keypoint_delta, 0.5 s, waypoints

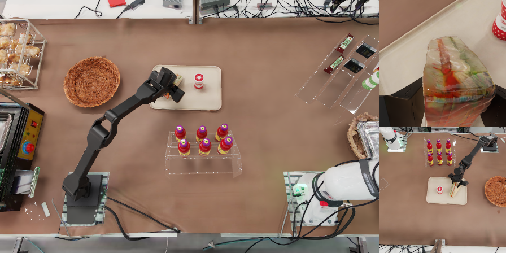R -101 994 563, 27 74 62, 80 19 -57, 40. Camera 1067, -1 95 32, 100 1 0

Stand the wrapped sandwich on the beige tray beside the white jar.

R499509499504500498497498504
